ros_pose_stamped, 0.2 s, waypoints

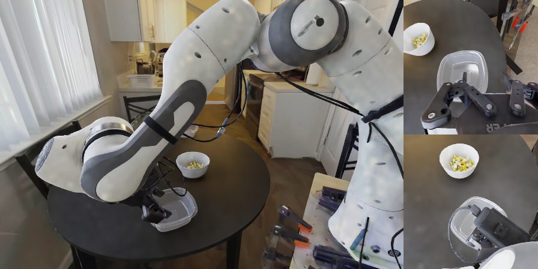R 490 253 140, -20 -64 -74, -83 51 -22, 72. Camera 141 576 578, 51 -76 -41, -83 -56 1
pose: {position: {x: 0.4899, y: 0.2530, z: 0.1398}, orientation: {x: 0.421, y: -0.832, z: 0.260, w: 0.250}}
gripper: {position: 0.0722}

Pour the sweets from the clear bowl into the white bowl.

pose: {position: {x: 0.4857, y: 0.2629, z: 0.1995}, orientation: {x: 0.428, y: -0.832, z: 0.244, w: 0.255}}
gripper: {position: 0.0874}
